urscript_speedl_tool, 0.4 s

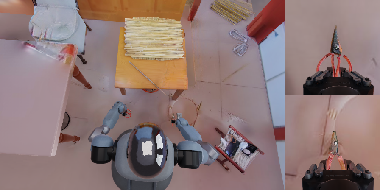R 339 1612 212, 0 98 21, 100 -1 4, 43. L -166 1612 291, 14 99 -1, 10 0 99, 18. Camera 1706, 0 96 29, 100 0 0

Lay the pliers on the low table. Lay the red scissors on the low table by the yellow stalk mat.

speedl(in_tool([0.065, -0.044, -0.160, -0.02, 0.06, 0.13]), a=5) # right
rq_move(255) # right
speedl(in_tool([-0.080, 0.030, -0.153, 0.08, 0.05, 0.06]), a=5) # left
rq_move(255) # left
